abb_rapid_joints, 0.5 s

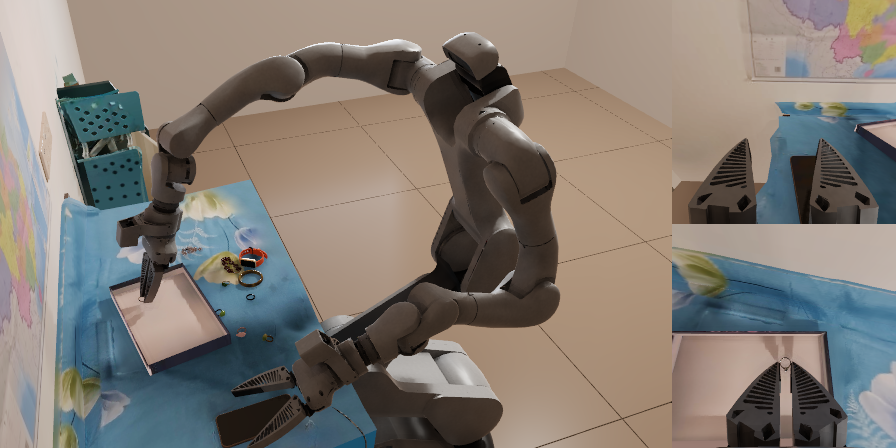R joints 31 -8 -146 -43 149 -47 -9, 560 -151 34, 31 4 -95, 21 -98 2, 18. L joints 91 5 -17 -136 -7 48 -12, 424 336 96, 93 0 -38, 0 -100 0, 119. Base. Camera 525 1131 1060, -27 -78 -56, -94 33 0
T_ROB_R: MoveAbsJ [31.2,-7.9,-145.8,-43.1,148.7,-47.4,-8.6], vmax, fine, tool0;
T_ROB_R: g_MoveTo 18.3;
T_ROB_L: MoveAbsJ [91.2,5.2,-17.2,-135.6,-7.0,47.9,-11.8], vmax, fine, tool0;
T_ROB_L: g_MoveTo 118.8;
Set_base [0.0,0.0,0.0];

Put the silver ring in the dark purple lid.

T_ROB_R: MoveAbsJ [30.5,-7.7,-145.8,-43.3,148.6,-47.0,-9.1], vmax, fine, tool0;
T_ROB_R: g_MoveTo 31.3;
Set_base [-0.1,0.0,0.0];
